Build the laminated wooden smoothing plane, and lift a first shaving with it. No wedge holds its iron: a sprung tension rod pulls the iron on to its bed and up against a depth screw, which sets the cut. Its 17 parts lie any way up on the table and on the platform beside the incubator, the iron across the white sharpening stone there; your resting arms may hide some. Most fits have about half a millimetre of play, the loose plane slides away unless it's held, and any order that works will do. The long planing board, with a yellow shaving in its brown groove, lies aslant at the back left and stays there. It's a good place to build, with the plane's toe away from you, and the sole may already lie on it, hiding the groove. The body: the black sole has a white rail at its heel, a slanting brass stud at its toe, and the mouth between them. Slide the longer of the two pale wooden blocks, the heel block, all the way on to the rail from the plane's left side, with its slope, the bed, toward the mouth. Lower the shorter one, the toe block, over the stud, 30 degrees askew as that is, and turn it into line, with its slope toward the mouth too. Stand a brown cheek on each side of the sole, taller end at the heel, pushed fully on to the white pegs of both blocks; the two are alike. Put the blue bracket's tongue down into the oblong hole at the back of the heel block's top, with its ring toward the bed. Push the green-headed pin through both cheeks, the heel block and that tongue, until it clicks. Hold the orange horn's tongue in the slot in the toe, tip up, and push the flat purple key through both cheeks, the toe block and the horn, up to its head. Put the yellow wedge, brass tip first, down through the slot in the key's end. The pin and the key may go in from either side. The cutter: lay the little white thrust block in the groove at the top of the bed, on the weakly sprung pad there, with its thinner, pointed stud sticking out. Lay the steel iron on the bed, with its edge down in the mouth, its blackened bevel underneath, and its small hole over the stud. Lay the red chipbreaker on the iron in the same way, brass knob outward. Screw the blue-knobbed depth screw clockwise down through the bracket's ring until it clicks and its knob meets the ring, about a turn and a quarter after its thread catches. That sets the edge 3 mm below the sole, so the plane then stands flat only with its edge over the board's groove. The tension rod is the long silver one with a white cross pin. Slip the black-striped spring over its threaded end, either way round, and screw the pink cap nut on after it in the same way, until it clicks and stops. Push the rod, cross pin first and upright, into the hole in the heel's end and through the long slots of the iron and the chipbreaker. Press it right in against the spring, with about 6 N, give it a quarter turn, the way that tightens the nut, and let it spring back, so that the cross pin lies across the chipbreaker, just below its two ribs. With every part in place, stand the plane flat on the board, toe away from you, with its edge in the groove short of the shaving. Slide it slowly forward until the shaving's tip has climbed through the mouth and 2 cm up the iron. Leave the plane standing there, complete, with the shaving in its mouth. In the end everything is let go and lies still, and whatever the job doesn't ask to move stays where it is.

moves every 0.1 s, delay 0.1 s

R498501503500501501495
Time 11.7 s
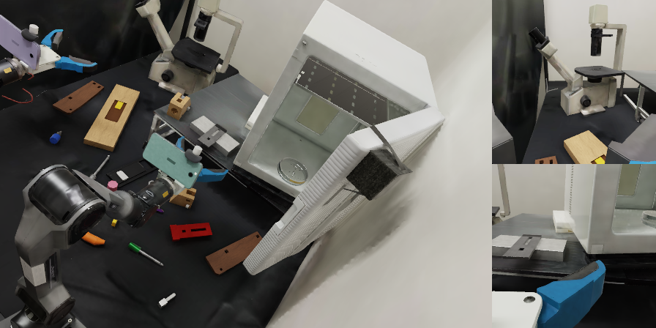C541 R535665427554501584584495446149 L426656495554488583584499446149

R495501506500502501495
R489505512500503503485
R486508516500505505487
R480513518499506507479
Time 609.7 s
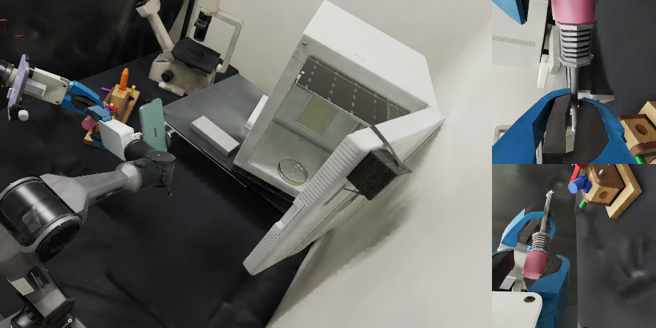C541 R454659419445543571538589476051 L456666442594529515475594476005

R496501498 L499503499
R497500498 L500502499
R498501499
R499501499
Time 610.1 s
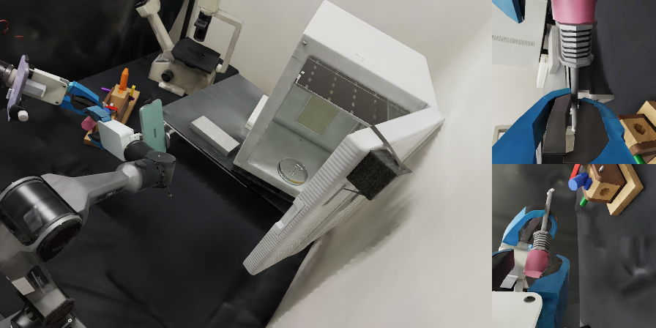C541 R454659419443543570537590475051 L455666441594530515474594476005

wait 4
R498501500
R496502499500499501500
R495502499500499502500
R494502499
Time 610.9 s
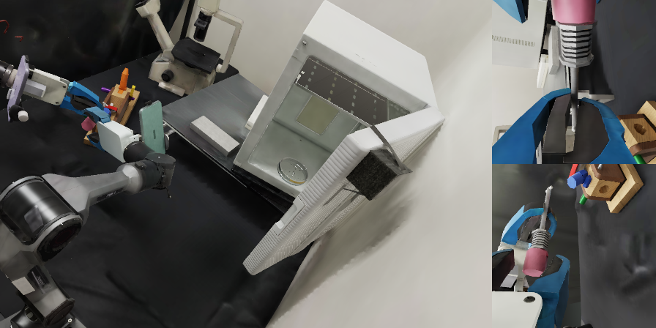C541 R453660419443542570535590475051 L456666441594530515474594476005

R495501499
R496501500
R497500500501500501460
R498500500501500500460
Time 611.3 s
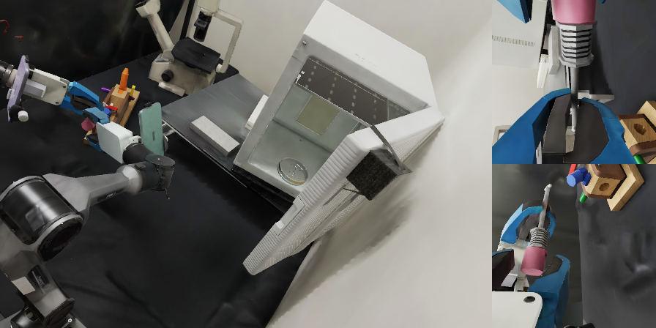C541 R452661418442541570534591475037 L456666441594530515474594476005

R498500500500500500473
R498500500500499500484
R499500500500500500484
R500500500500500499484
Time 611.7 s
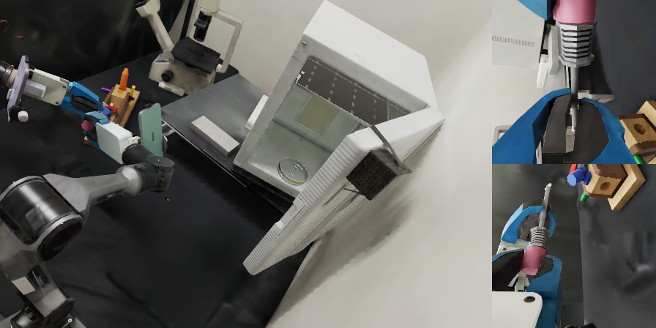C541 R452661418442541570534591475026 L456666441594530515474594476005

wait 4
L500500500500500500522
L500500500500500500522
L500500500500500500515
R501498501
R501497501
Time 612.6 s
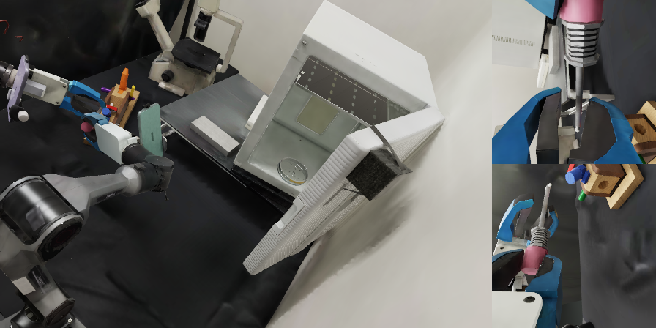C541 R452661418442542570534590475026 L456666441594529515475594476025

R501497501
R501497501
R500498501 L494497499
L487495498
L483493496
L482494495
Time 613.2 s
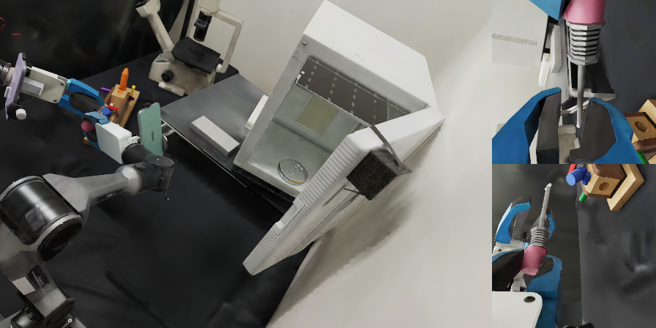C541 R452661418442542570535590475026 L453664442594528516476594476025

L484497494
L487499495
L492501496
L493502496
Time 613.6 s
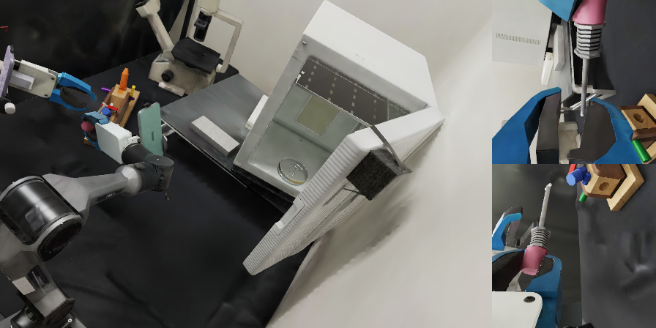C541 R452661418442542570535590475026 L449662441595528516476594476025

L492501497
L491500497
L491500496
L492500496
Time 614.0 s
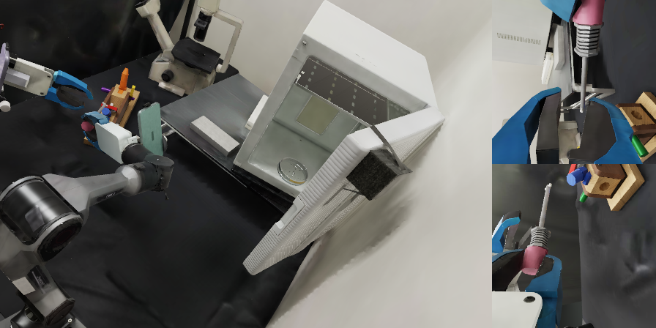C541 R452661418442541570535590475026 L446661440595528516476594476025

L494501497
L497502498
L498503498
L499502499
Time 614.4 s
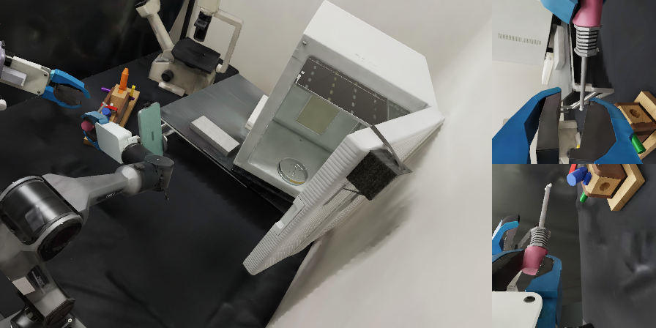C541 R452661418442541570535591475026 L445660440595529516475594476025

L499502499
L499502499
L499502499
hold
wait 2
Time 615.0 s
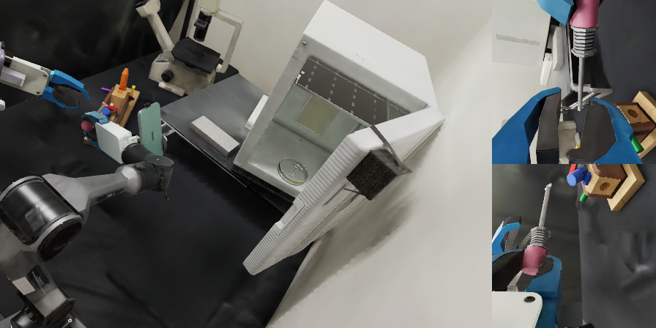C541 R452661418442541570535591475026 L445661439594529515475594476025

L498500507498498500500
L496500515496496500500
L493500528492493500500
L491501538488491500500
L491503536489491500500
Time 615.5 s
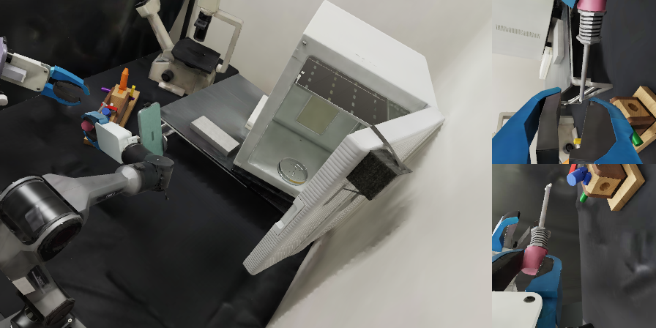C541 R452661418442541570535591475026 L443660446593530519477592468025

L490504536488490499500
L488504538488490499500
L487504541488489499500
R500500500511493488490 L485505544487488499500
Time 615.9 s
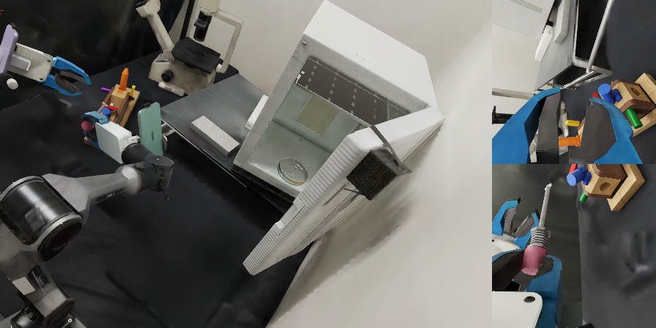C541 R452661418442541570535591475026 L439661458591532525482587454025

R500500500521486475490 L485506544485488499500
R500500500524484471490 L487506539487489499500
R500499500529480465490 L492507540485489498506
R500500500534476459490 L496509541482489498506
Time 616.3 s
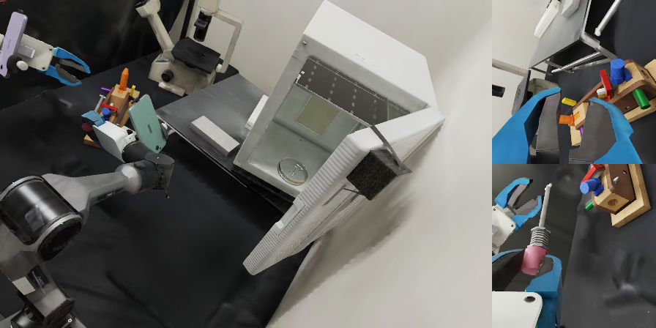C541 R452661419443541571559580502026 L435662469589535529489579440028

R499500499538472453490 L502511542479489497509
R498501498539471450490 L504513542478488497506
R498503497539471450490 L507515541478488497508
R499502497540471449490 L509516539478488497506
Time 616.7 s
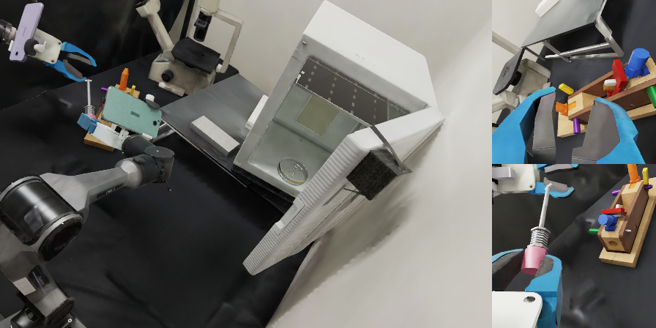C541 R452661419443540571582530549026 L436666482587540530499562422038

R499501497541471449490 L511517537478488497507
R499500498541471449490 L512517537478488496505
R500501498541471449490 L512519537478487496500
R500503498540472449490 L513519537479487496500
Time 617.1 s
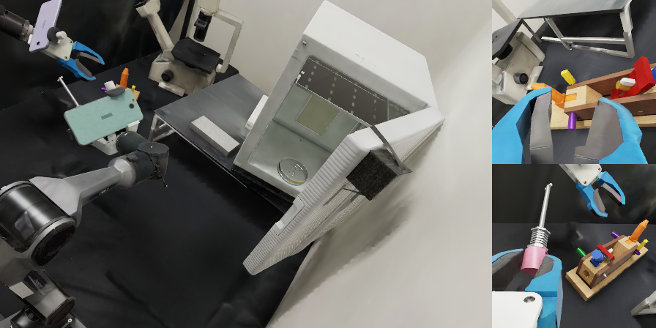C541 R452660419442539571559460570026 L440672493585544530511541409044

R500505498540472449490 L513521536479487496500
R501505498540472448490 L514521535479486495500
R503504499540473448490 L514521533480486495500
R503504500541473448490 L514521531482486495500
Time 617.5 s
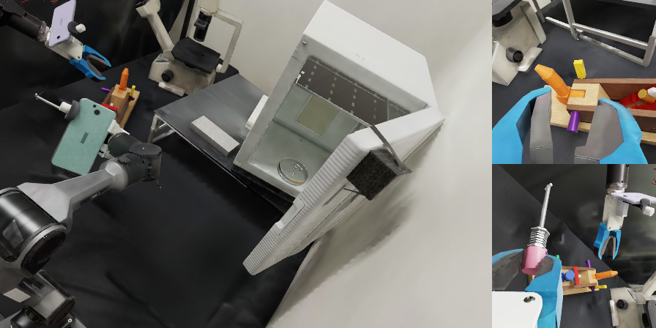C541 R451660418441539570504414551026 L444679503582548530525517405044

R503504500541473448490 L511516525486489496500
R503504500541473448490 L509512520490491497500
R503502501541473448490 L506505513495494498500
R503501501542473448490 L505501508498496499500
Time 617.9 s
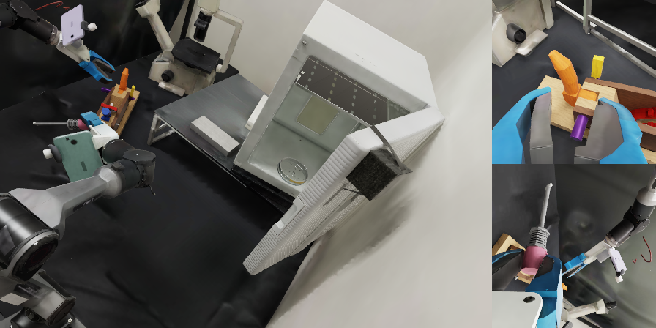C541 R451661418441540570446416502026 L446685509581550531535502406044

R503500501542473448490 L504499505
R504500501542473449490 L503498504
R505500502542473449490 L503499505
R505501502542473449490 L503499505
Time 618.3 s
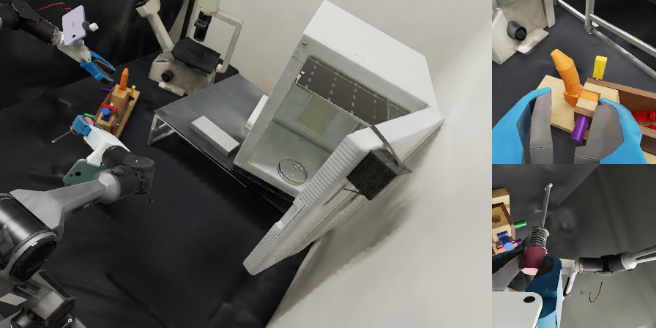C541 R451660418441541570419467451026 L446685510580550532536502407044

R504503502541473450490 L502499504
R503504501541473450490 L501500502
R503504500527481464490
R503504500514489477490
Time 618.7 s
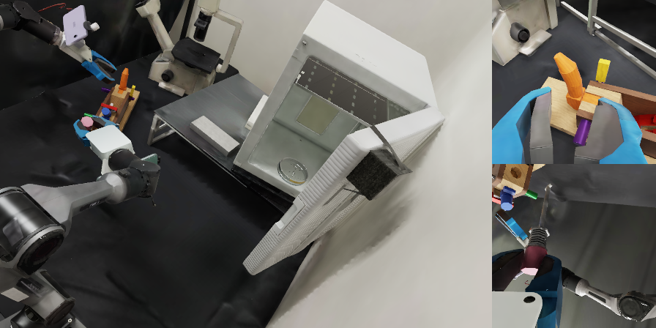C541 R451660418441541570439534429026 L447684511580550533537503407044

R503504500505494483490
R503506500502494481490
R503507499502493477490
R503506498502493475490
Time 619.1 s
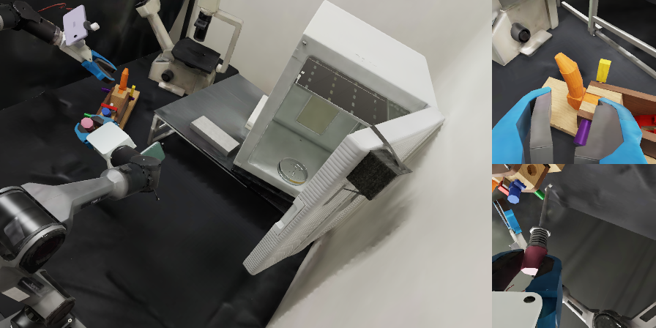C541 R451661418445549568451546427026 L447684511580550533537503407044

R503506499501493474490
R504507499501494474490
R506508500502494474490
R508508501502494474490
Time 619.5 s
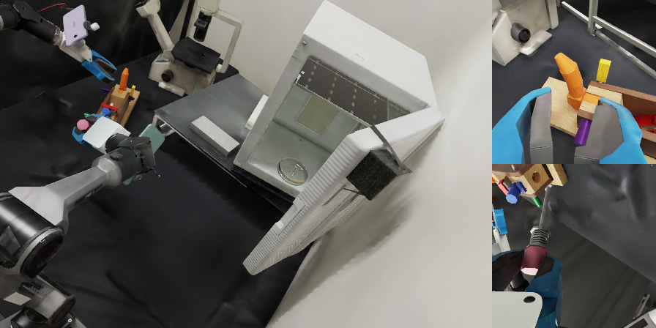C541 R450663417453562563472557423026 L447684511580550533537503407044

R509507502503494474490
R509507502503493474490
R509507503503493475490
R509506503504493475490
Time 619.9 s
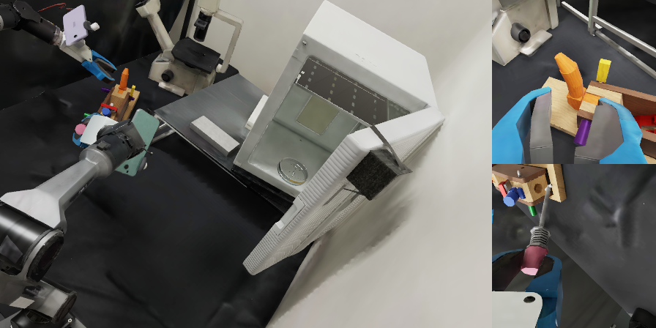C541 R450667416464572560495563422026 L447684511580550533537503407044

R510506504504493475490
R510506505504492475490
R510506505504492475490
R510505506505491475490
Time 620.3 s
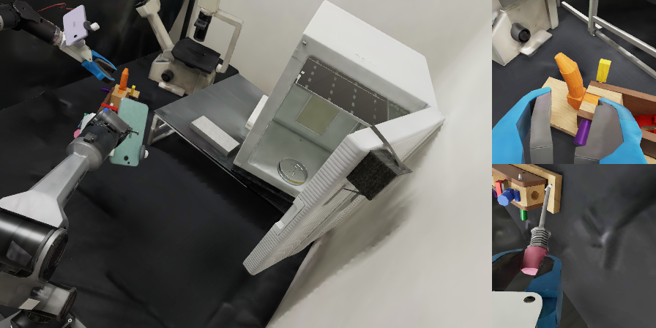C541 R450671414477578557520562424026 L447684511580550533537503407044

R510506507505491475490
R510505508505491475490
R510505508505490475490
R509506508504490476490
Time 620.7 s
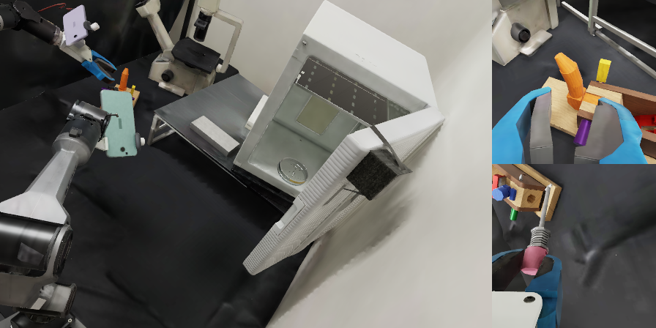C541 R451674414490582557543555429026 L447684511580550533537503407044

R509507508503489476490
R508509508503489476490
R508510508503489476490
R508511508502488476490
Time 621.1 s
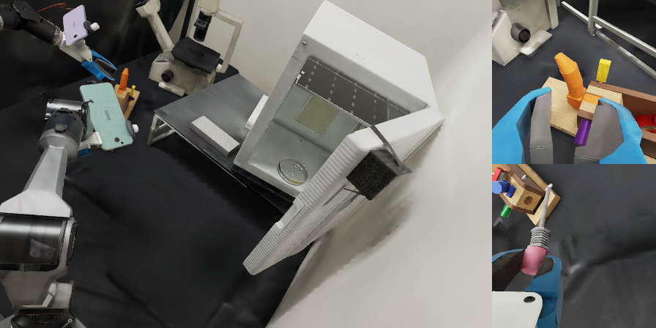C541 R451678413502582557564543436026 L447684511580550533537503407044

R507513508502488475490
R507513507501488475490
R507513506501488475490
R508513505500488475490
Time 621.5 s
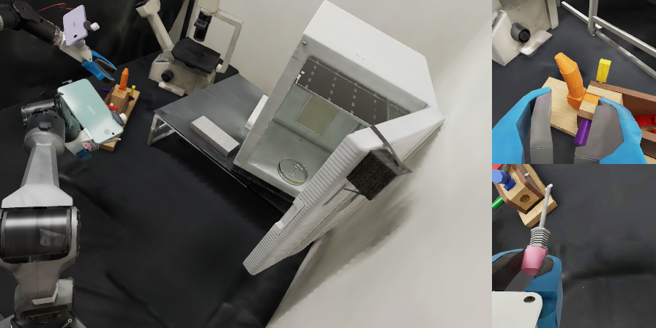C541 R452682414514580559580526446026 L447684511580550533537503407044

R508513504500488475490
R508513504500488475490
R508512504500488475490
R508511505500488475490
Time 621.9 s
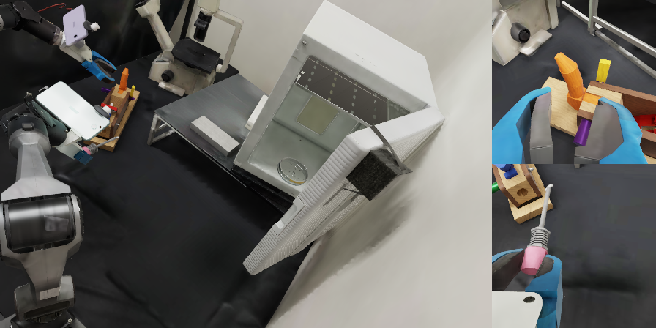C541 R452687414524576560590505458026 L447684511580550533537503407044

R508511505501488475490
R508510505501488474490
R508510505501487474490
R507509505501487474490
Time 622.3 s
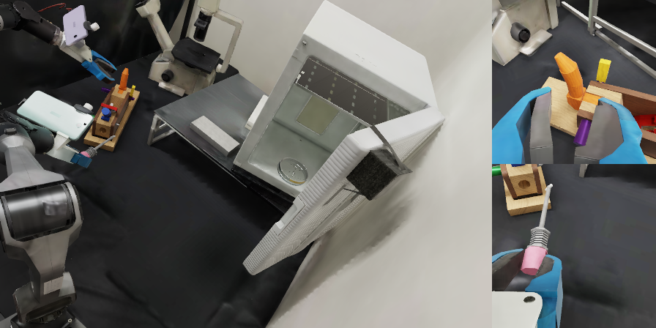C541 R452691414533570564594483470026 L447684511580550533537503407044

R508508505501487474490
R507508505501487474490
R506507506501487474490
R506506506501487474490
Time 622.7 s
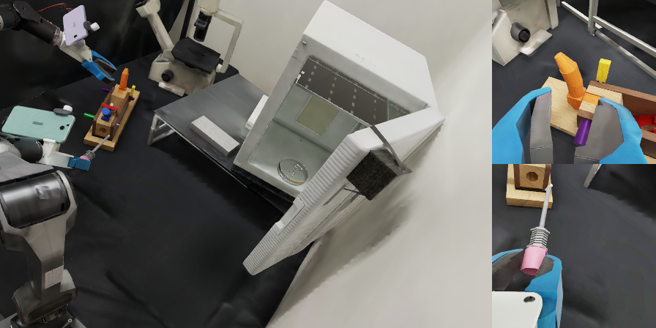C541 R453696413539561568590460483026 L447684511580550533537503407044

R506505507501487475490
R505505508502487476490
R505503510502490481490
R504501511502492486490
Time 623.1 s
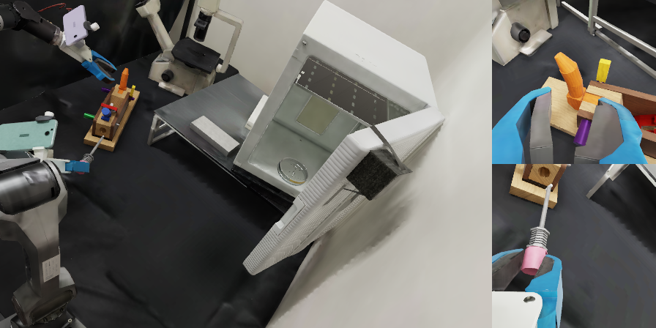C541 R453700414542553573581442495026 L447684511580550533537503407044

R503499512502494489490
R503498511502496491490
R503499511502497493490
R504499512502497494490
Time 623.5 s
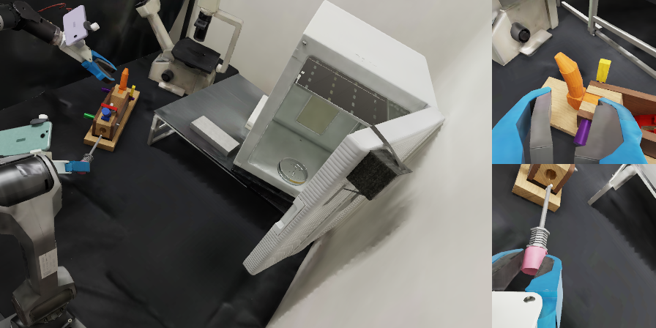C541 R453702416543551575579438497026 L447684511580550533537503407044

R503497510502497494490
R503497509501498495490
R503497507501498495490
R504496506501498496490
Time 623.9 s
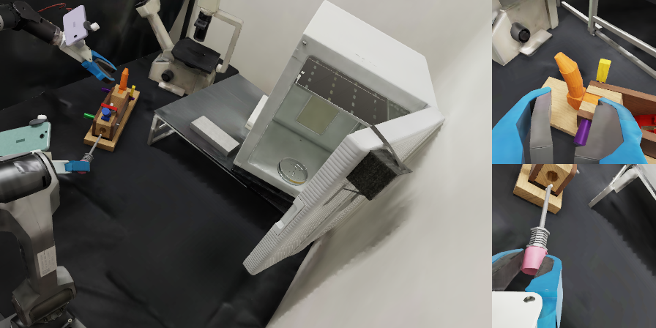C541 R453702417543550575578437497026 L447684511580550533537503407044

R503495507501498496490
R503495507501498496490
R502496505501498496490
R501497504501499497490
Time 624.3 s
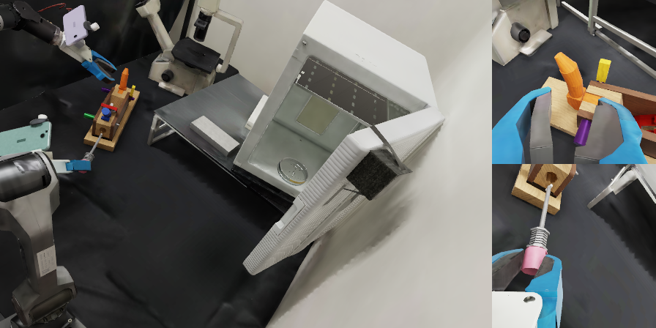C541 R453702418543549576577436498026 L447684511580550533537503407044

R501498502
R502498501
R502498500
R502498500
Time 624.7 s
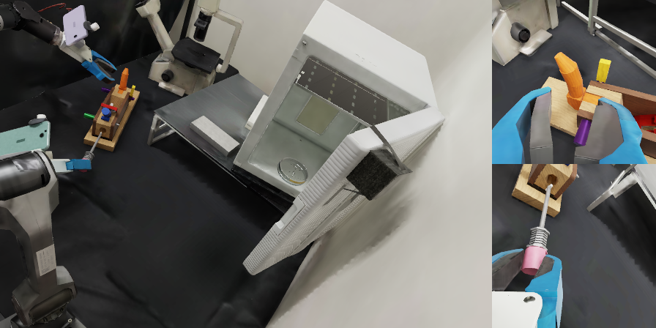C541 R453701418543548577576435498026 L447684511580550533537503407044

hold
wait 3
R500499501 L502501501
R500499503 L505502501
R500499504 L509504504
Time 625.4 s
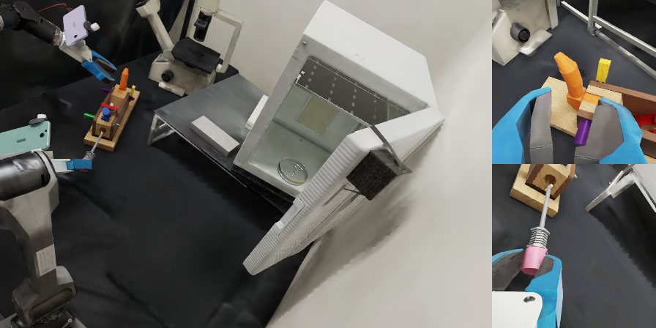C541 R454701418544547577576435497026 L447685510580550533536502407044

R500499506500499500490 L513505506
R500500506 L515505509
R499501505 L514503510
R497503504 L511501510
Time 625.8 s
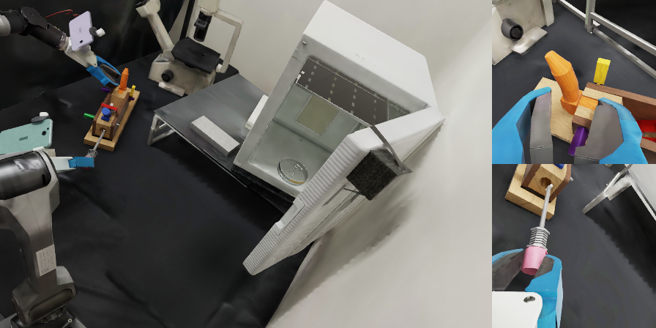C541 R455700420544546577575434497026 L452689511580551531536501407044

R495503504 L509499509
R495503503 L507498508
R495503503 L507498508502500500500
R496503502 L507498508
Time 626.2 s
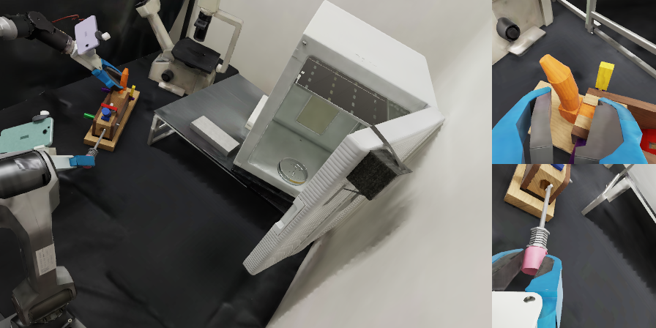C541 R455700421544546577575434497026 L455691512580551531536501407044

R496504502 L504497507
R496504501 L503498505
R496504501 L504498504
R496503501 L503496504
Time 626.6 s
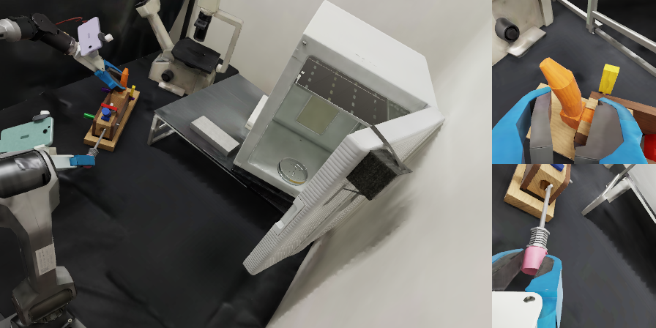C541 R455700421544546577575434497026 L456692513580551531535502406044

R496503501 L502495504
R497503501 L500494504502499500464
R498502500 L500494504502499500464
L500494505502499500477
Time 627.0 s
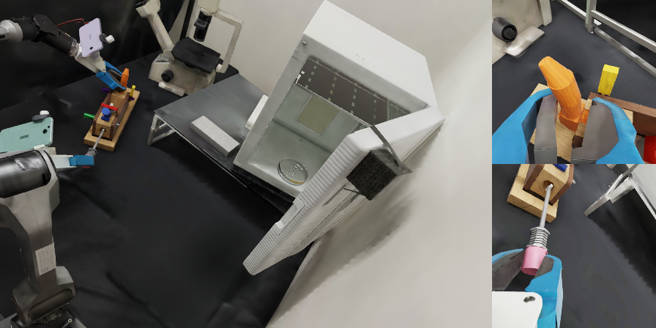C541 R454701421543547577576435498026 L457692513580551531536502407023

L500495503502500500486
L500495503502500500486
L500495503501500499486
L500495502
